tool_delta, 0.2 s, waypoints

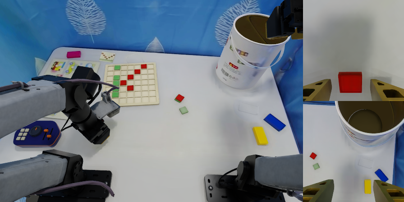R 289 253 344, 0 90 45, 100 1 -4, 44. L -183 539 240, 5 100 5, 76 0 -65, 41. Camera 554, -1 83 55, 100 1 0

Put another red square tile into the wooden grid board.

R500500500500500500501 L500500502500498500501
